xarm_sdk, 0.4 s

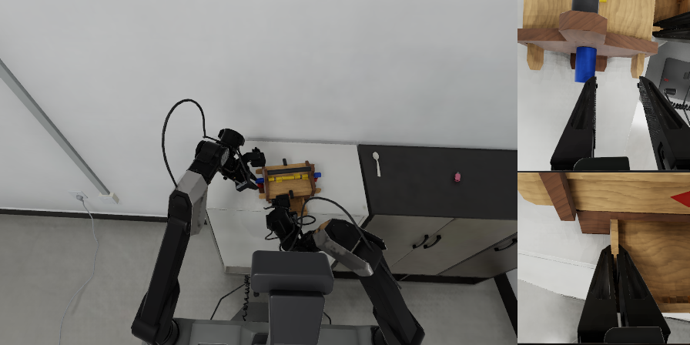R 384 -3 19, 85 16 -49, 18 -98 -1, 5. L 432 78 103, 11 -57 -81, -97 -23 4, 34. Camera -84 50 927, 56 2 -83, 3 -100 0
right.set_servo_cartesian([384.5, -2.9, 18.9, -179.1, -60.5, 9.8])
right.set_gripper_position(39)
left.set_servo_cartesian([432.1, 78.1, 103.1, 177.5, -35.5, -75.0])
left.set_gripper_position(273)

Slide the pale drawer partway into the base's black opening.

right.set_servo_cartesian([384.6, -2.9, 18.9, -179.1, -60.5, 9.8])
right.set_gripper_position(0)
left.set_servo_cartesian([420.5, 61.7, 128.1, 184.9, -38.1, -81.2])
left.set_gripper_position(282)
